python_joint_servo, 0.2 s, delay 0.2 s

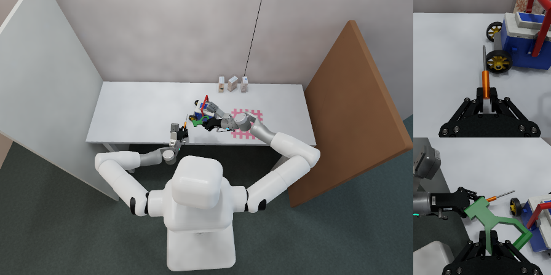R joints 105 58 -112 -108 88 24 15, 461 -36 180, 34 73 -59, 89 -45 -4, 8. L joints -73 45 113 -111 -84 -22 50, 512 86 57, 91 -26 -31, -25 -96 9, 11. Camera -180 -25 1245, 46 -2 -89, -3 -100 1
right.servo_j([1.841, 1.017, -1.963, -1.887, 1.537, 0.413, 0.259])
right.gripper.move(0.008)
left.servo_j([-1.270, 0.780, 1.976, -1.942, -1.469, -0.376, 0.876])
left.gripper.move(0.011)

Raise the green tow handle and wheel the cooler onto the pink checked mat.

right.servo_j([1.808, 1.164, -1.912, -1.958, 1.569, 0.434, 0.167])
right.gripper.move(0.000)
left.servo_j([-1.230, 0.723, 1.967, -2.000, -1.380, -0.356, 0.950])
left.gripper.move(0.000)
